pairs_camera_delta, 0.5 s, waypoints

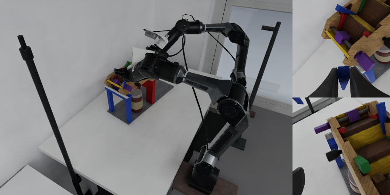R 13 -166 976, -68 73 2, -46 -45 77, 88. L -77 -80 830, -41 8 91, 91 6 41, 11. Camera 775, 0 -78 -63

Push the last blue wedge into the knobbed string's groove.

R: position x=-1 y=-5 z=-3 rotation rx=-0.1 ry=-0.4 rz=+1.1 grip=+1 | L: position x=-7 y=-9 z=-1 rotation rx=+3.0 ry=-1.5 rz=-0.1 grip=-11
